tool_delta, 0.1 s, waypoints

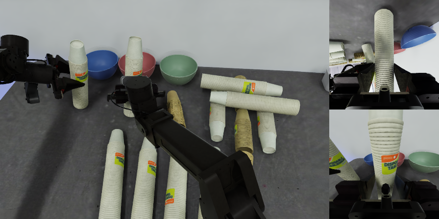R -104 487 563, -30 25 92, 95 18 26, 49. L -269 459 566, 73 52 44, -39 -21 89, 46. Camera 607, 0 73 68, 100 0 0

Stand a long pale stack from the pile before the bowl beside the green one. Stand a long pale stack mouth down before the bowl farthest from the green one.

R494488508506508486489 L504509500503488484490
